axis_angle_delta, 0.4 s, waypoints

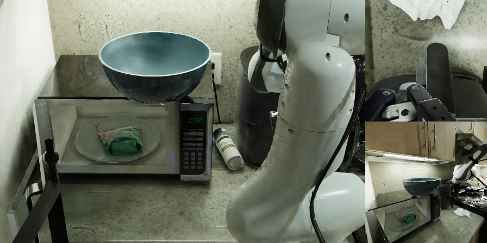R 487 -127 170, 13 -3 -99, -3 100 -3, 54. Camera -675 237 928, 86 -5 -51, -5 -100 0

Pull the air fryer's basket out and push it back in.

position: 0.6 -0.2 1.1; rotation: 0.84 -0.54 -0.01 2.2; gripper: 5.4
